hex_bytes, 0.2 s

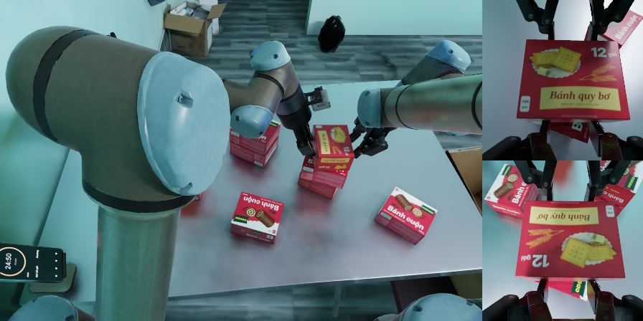R 299 716 596, -42 91 -1, -1 1 100, 48. L 184 718 599, 42 91 -1, 1 -1 -100, 48. Camera 884, 0 79 61, 100 0 0

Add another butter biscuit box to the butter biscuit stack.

83680578780080080071F839803788800800800740
